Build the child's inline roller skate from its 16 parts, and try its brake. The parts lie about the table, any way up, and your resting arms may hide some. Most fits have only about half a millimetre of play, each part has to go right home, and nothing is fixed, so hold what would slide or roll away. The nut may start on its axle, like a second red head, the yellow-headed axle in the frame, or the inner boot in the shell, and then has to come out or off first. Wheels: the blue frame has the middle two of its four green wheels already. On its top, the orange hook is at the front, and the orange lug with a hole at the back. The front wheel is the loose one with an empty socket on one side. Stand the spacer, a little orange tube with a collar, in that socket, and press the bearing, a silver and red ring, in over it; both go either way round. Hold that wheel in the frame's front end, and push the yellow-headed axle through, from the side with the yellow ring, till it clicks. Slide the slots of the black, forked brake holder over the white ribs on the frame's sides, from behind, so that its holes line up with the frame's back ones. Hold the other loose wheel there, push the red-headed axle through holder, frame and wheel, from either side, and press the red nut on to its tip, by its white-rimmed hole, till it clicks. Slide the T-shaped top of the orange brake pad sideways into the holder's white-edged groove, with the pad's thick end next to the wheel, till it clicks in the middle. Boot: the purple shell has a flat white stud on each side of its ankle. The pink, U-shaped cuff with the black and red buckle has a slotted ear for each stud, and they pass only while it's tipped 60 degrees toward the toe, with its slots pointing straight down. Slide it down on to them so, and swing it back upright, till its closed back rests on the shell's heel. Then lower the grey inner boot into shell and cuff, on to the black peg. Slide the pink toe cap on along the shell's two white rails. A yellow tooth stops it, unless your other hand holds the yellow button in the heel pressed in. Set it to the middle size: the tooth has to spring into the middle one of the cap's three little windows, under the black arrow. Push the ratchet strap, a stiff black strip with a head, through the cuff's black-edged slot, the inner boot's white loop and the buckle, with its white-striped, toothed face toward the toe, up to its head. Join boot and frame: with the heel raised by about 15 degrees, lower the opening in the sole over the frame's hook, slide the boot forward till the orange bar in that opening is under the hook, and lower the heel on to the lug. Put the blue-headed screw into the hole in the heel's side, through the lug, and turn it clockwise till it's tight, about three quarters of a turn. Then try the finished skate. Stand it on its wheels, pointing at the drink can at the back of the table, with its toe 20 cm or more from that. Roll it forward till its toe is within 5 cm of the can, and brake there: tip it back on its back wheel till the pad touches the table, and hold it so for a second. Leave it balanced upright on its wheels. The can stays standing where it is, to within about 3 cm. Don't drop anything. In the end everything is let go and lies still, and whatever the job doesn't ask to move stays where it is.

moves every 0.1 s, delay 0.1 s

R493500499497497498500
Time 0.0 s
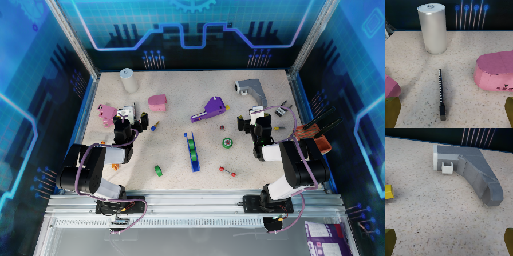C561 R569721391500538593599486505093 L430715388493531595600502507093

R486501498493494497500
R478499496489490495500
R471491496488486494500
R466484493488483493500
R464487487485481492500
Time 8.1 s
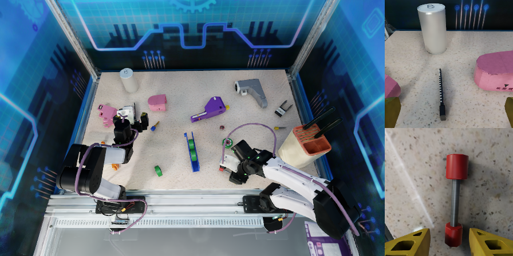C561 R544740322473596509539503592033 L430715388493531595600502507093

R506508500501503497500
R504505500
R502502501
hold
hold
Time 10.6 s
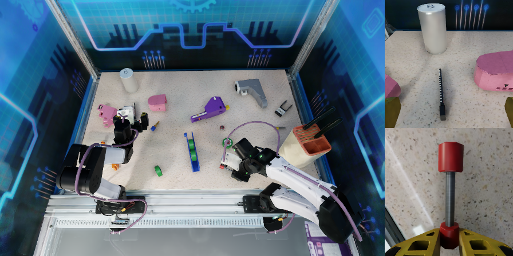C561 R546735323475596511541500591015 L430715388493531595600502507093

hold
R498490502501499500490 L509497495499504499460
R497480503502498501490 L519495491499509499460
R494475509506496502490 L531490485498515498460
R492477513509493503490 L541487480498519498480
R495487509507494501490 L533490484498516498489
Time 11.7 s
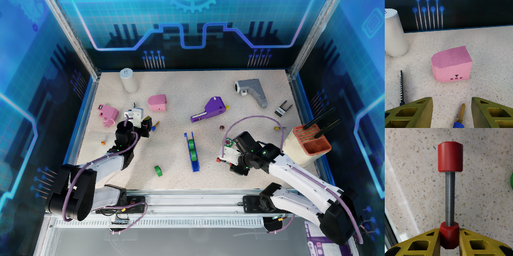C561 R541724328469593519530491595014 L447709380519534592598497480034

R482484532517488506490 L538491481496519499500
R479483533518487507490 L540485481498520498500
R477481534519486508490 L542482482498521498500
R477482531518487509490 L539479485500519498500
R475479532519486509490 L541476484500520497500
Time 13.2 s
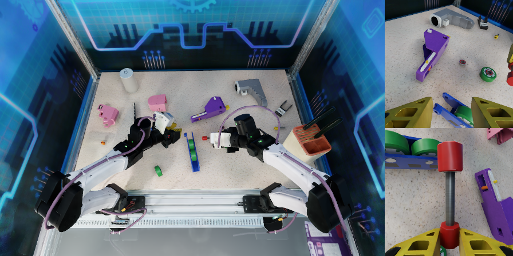C561 R525712356440568542498446584014 L488699360574538555564484425034

R482478521515490508490 L525487487500513498500
R484479519514491508490 L522485489500512498500
R486482515512493507490 L517486492501509499500
R487483513510494506490 L515487494501508499500
R488484512510494506490 L514489494501508499500
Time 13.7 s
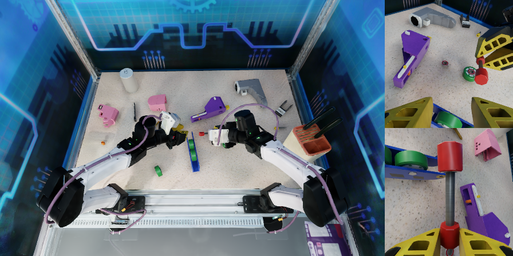C561 R522709360435562544495439579014 L494698357580538547556482419034

R489485513509494506490 L514489494501508499500
R490486513509495505490 L515489493501508499500
R490485513509495505490 L515488493502508499500
R490486511509495505490 L513488494502507499500
R492487509508496505490 L510489496502506499500
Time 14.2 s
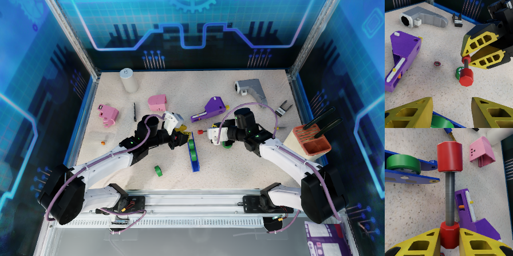C561 R520707362432559544493435576014 L497697355582538542552481417034

R493489508506497505490 L508490498502504499500
R494490507506497504490 L507490498502504499500
R494491506505498504490 L507491498502504499500
R494491506505498504490 L506490499502504499500
R495492506504498504490 L505491499502503499500
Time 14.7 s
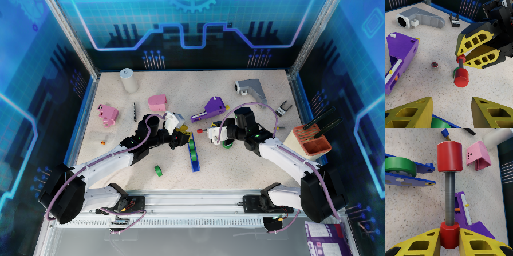C561 R520706363430557544492433574014 L498696355583538541550481416034

R496494504503499503490 L503495499
R498496503 L502499498
R498497501 L501501499
hold
hold
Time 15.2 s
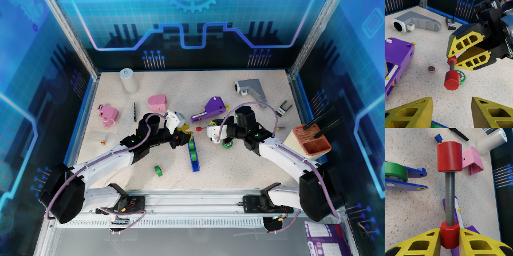C561 R518704364428553545494430571014 L499695354585537539548482414034

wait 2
L506503504
L512505506
L513504507
L513499509
L511493511504498497500
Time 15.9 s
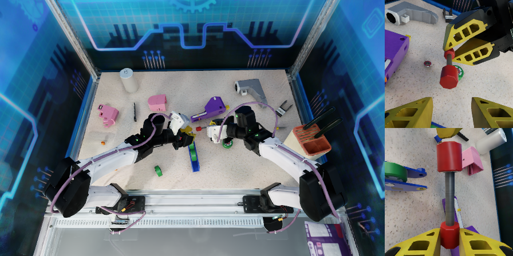C561 R518704364428553545494430571014 L502699354584541535546480414034

L511491512504497496500
L509491511504497496500
L508492511504497496500
L508493511504497497500
L509493511503496497500
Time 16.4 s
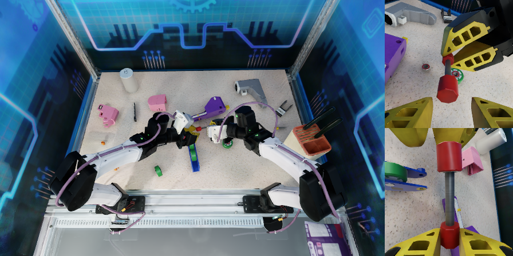C561 R518704364428553545494430571014 L506700356585540535545480413034

L508492510503496497500
L505491509503496496500
L502491509503496496500
L501492508503496496500
L501493507502496497500
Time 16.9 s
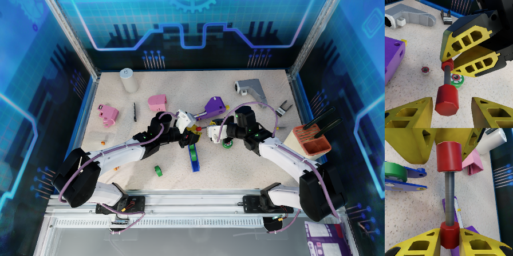C561 R518704364428553545494430571014 L508700357585540535545481413034

L500493507502496497500
L500495506501497498500
L500497504
L500498502
hold
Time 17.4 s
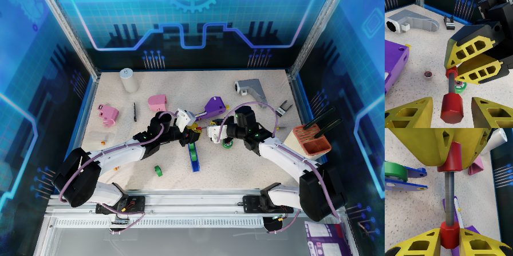C561 R518704364428553545494431572014 L508698358585537538547481414034

hold
hold
hold
L500500500500500500473
L500500500500500500473
L500500500501500500487
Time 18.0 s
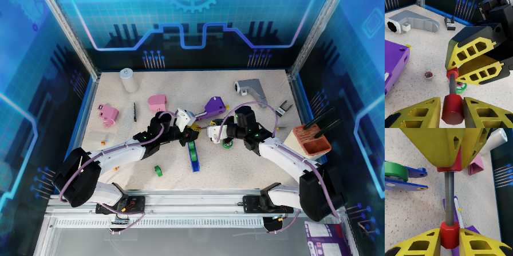C561 R518704364428553545494431572014 L508698358585537538547481414019

L500500500501500500491
L500500500501500500491
L500500500500500500491
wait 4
R503501501 L498499499
R505502501 L496498498
R506503502 L494498497
R507504502 L492497496
R509505503 L490497494
R509505502 L488497493
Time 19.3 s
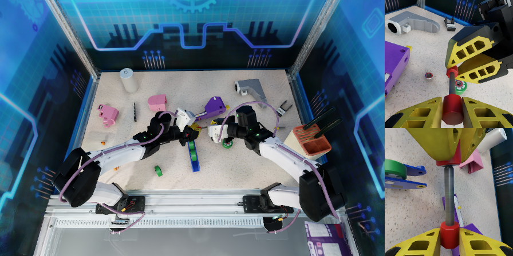C561 R520704365429553546495431572015 L508698358585536539547482414017

R505505500 L489499493
R500505497500496500490 L490505493
R498505495500496500490 L491509493497501503490
R498505495500496500490 L491510493497501503490
R498504495500496500490 L491510493497501503490
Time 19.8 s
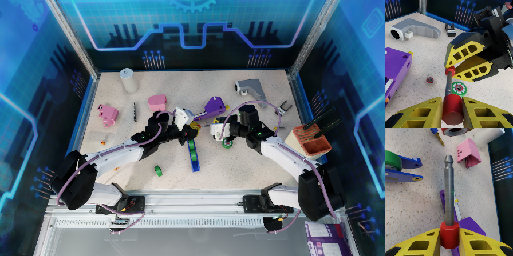C561 R522705367430553548496431572015 L507695359585534540547483414017

R498504495500496500490 L491510493497501503490
R498504495500496500490 L493509493497501502490
R499505496 L496507494498502502490
R500505497 L499504496
R501504498 L500501498
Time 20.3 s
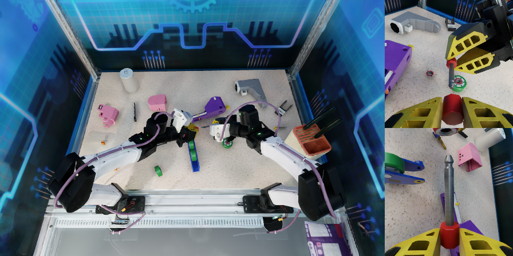C561 R521704366428553545494430571015 L505697357585537539547481414017

R501504498
R501504499
R501503499
hold
hold
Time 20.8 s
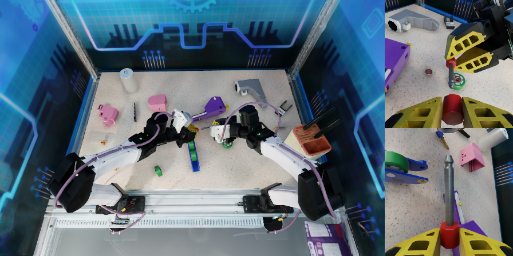C561 R521706365428553545493431572015 L505697356585537538547481414017

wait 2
L496504502497498503490
L491509504495497507490
L486516506491496512490
L483518508489494515490
L482519510488493518490
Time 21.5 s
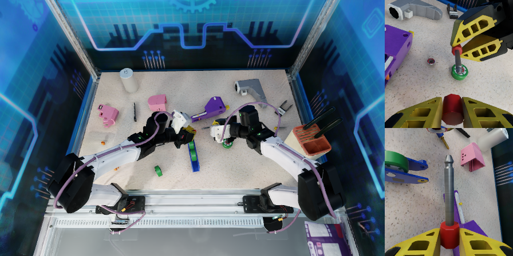C561 R522706365428553545493431572015 L502701356581545536549479416017

L479524510487492521490
L476531510485491523490
L474538509482491525490
L472542508481491527490
L471541507481491527490
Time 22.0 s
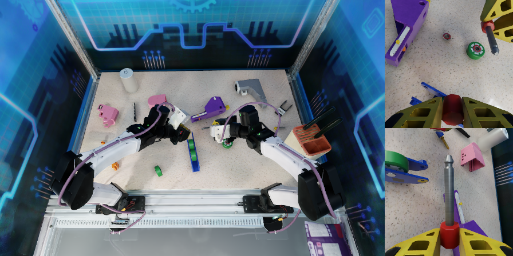C561 R522706365428553545493431572015 L495707360567566534560478423017

L469540506482491527490
L468539505482491527490
L467539504482491527490
L467537504482491527490
L467536503481491527490
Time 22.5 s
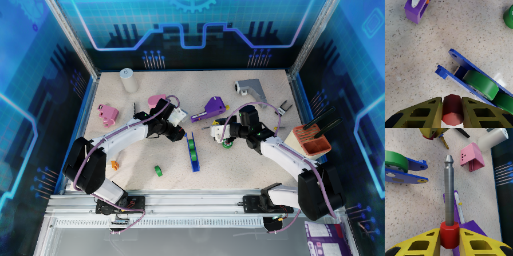C561 R522706365428553545493431572015 L487718363543587523573481434017

L466536502481492528490
L466535501481492528490
L465534499481491527490
L466531497482492526490
L467528495483492524490
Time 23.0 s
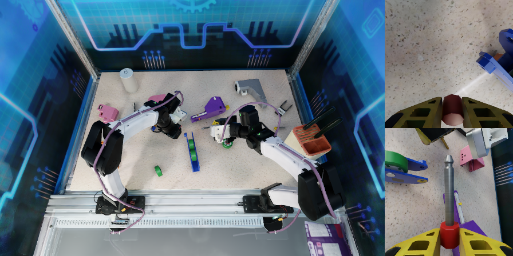C561 R522706365428553545493430572015 L479728366519598509581489442017

L470524494485493522490
L473521493487493520490
L478515492489495516490
L482511492492496512490
L485513492493496510490
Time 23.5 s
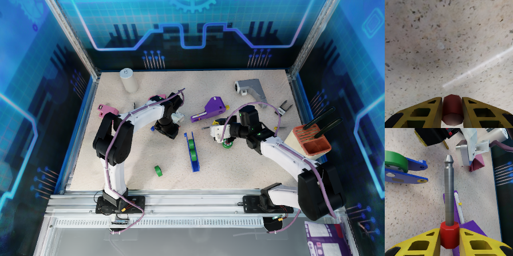C561 R522706365428553545493430572015 L473733367503600498585496447017

L487517493494497509490
L488518493494497508490
L489521493494497508490
L489522493494497508490
L489523493495497508490
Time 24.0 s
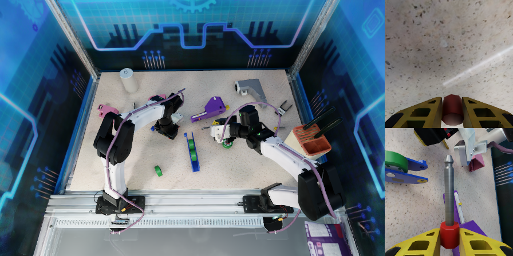C561 R522706365428553545493430572015 L472734367502600497585497448017

L489524493495497507490
L489525493495497507490
L490523494495497507490
L490520494495498507490
L490518494495498507490
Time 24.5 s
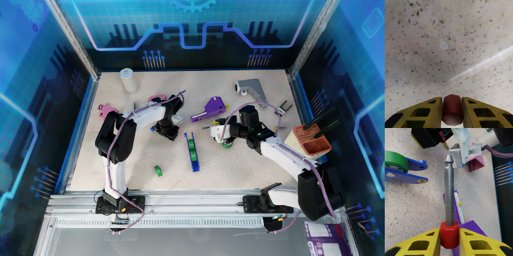C561 R522706365428553545493430572015 L472737367501600496585497448017

L490517493495498507490
L489516493495498507490
L489516493495498507490
L490514493496498506490
L492508494497498505490
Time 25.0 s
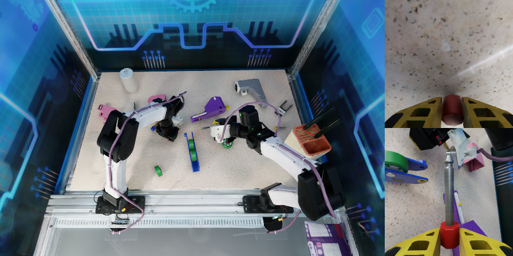C561 R522706365428553545493430572015 L471740366499600494586498449017

L495503497499498503490
L498500498
L498500498
L498500498
L498500498
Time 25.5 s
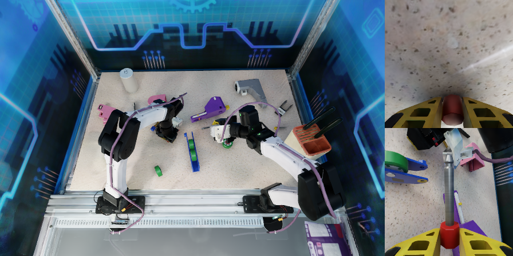C561 R522706365428553545493430572015 L470742366496600493587500450017

L499500498
L499500498
L499500498
L499500498
L500500498
L501500498
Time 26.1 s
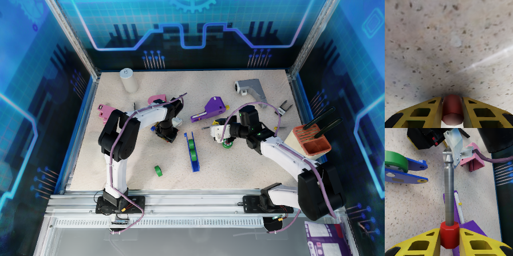C561 R522706365428553545493430572015 L469742366495600494587501450017

hold
L501500499499500499517
L501500500500500500517
L501500500500500500513
hold
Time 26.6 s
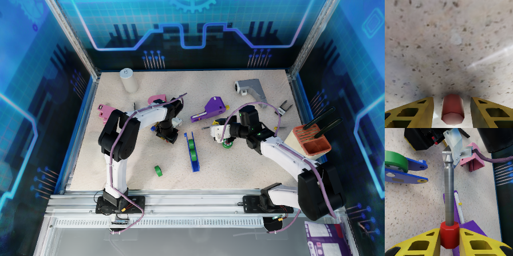C561 R522706365428553545493430572015 L469742365495600493587501450032

L501490501
L501481501
L502471502
L504462506
L505458508503500497500
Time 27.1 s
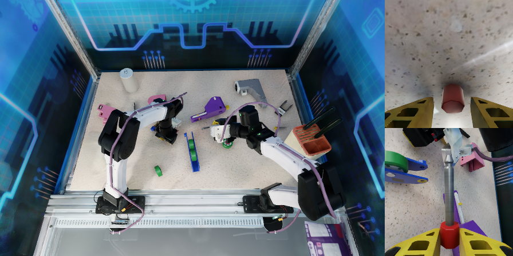C561 R522706365428553545493430572015 L469739364493599490587501450033

L504458506503500497500
L503465505504500497500
L503471505504500497500
L503475505505500497500
L504477507506500497500
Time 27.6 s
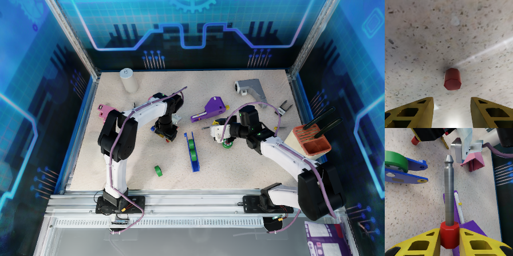C561 R522706365428553545493430572015 L469733364492599488587501450033

L505478508506500496500
L505478509506500496500
L505481508506500496500
L503488505504500497500
L501496502
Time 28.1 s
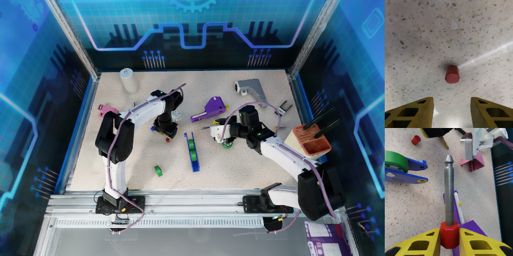C561 R522706365428553545493430572015 L470728366494600492587501450033

hold
L500503500
L500503500
L500503500
L500503500
L500503500
L500503500
L501502500
L501502500
L501502500
R501504496496503498490 L501502500
R503509491493506497490 L501502500
R506515485488510495490 L500502500
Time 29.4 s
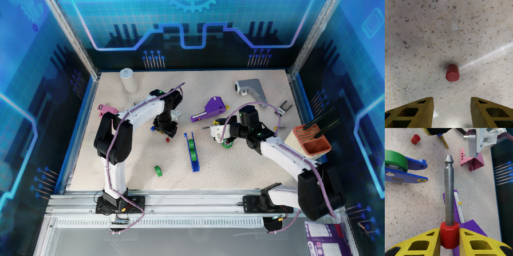C561 R522706366429554545493431572015 L470727366495600493587501451033

R508520479483513494490 L500502500
R510524475479516493490 L500502500
R513528473477519491490 L500502500
R515531471475520490490 L500502500
R516532470474521490490 L500502500
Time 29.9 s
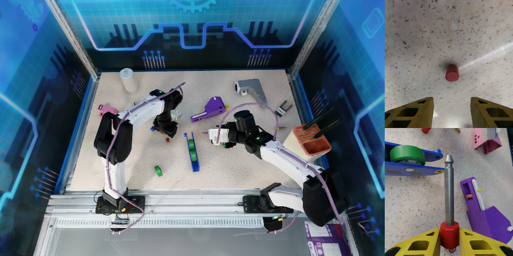C561 R524711359439566545500443582015 L470727366495600493587501451033

R518532470474522490490 L500502500
R518530470475522489490 L500502500
R518528470476522489490
R517527471476522489490 L500502500
R517527472476522489490
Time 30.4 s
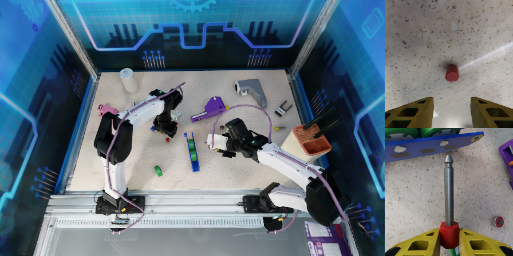C561 R528721349457582536514466593015 L470727366495600493587501451033

R517527472475522488490
R516524472476522488490
R514520473478521489490
R512516476480519490490
R512514477482518490490
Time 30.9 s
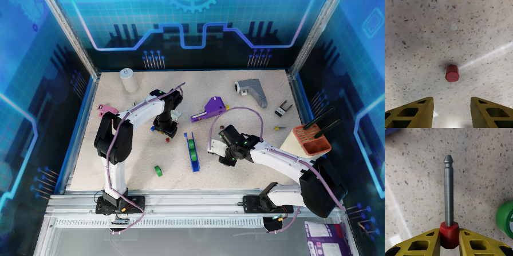C561 R533732338475595518534491593015 L470728366495600493587501451033

R510511481484515491490
R509508482486513492490
R507504488490509493490
R504500491493506495490
R503503494495503496490
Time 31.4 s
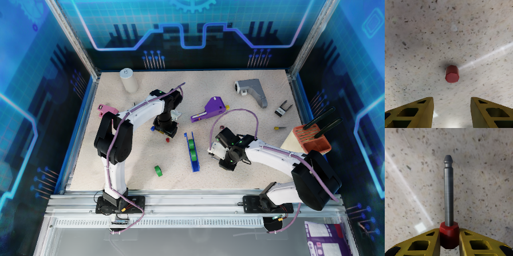C561 R535736334482598509547500588015 L470728366495600493587501451033

R502506495496502496490
R502508495496501496490
R503509494497501496490
R502510495497501497490
R503511494497500497490
